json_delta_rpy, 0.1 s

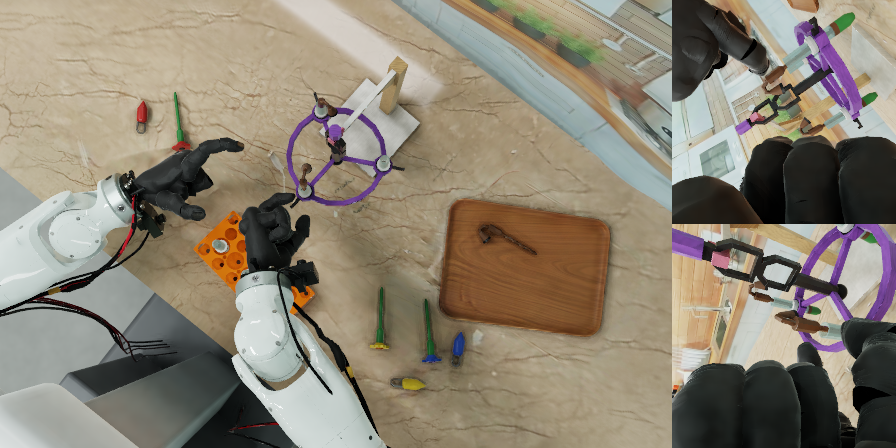R 431 9 183, 80 -21 -56, -26 -97 -1, 26, tips -29 -117 187, -10 -154 199, -24 -119 109, -11 -114 98, 0 -120 88. L 385 107 205, 18 -98 0, 98 18 -10, 91, tips -92 97 192, -78 211 189, -32 128 106, -16 126 95, -5 130 83. Camera 352 -123 1292, 9 6 -99, 61 -79 0

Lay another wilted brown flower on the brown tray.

{"right": {"position": {"x": 0.2, "y": 1.1, "z": 0.7}, "rotation": {"roll": -0.1, "pitch": 0.0, "yaw": 0.4}, "grip": 0.29}}
